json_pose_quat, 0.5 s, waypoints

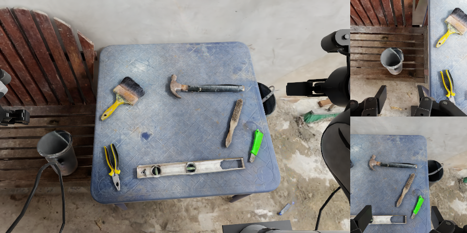R 350 -359 529, 49 -1 -87, 0 -100 1, 88. L 379 377 369, 29 1 -96, 1 -100 -1, 50. Camera 78 -11 1005, 42 -7 -91, -7 -100 5
{"right": {"position": [0.350, -0.359, 0.529], "rotation": [0.005, 0.967, 0.002, 0.254], "gripper": 0.088}, "left": {"position": [0.379, 0.377, 0.369], "rotation": [0.007, -0.989, -0.003, -0.145], "gripper": 0.050}}

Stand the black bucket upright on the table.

{"left": {"position": [0.442, 0.396, 0.172], "rotation": [0.014, -1.000, 0.016, -0.011]}}
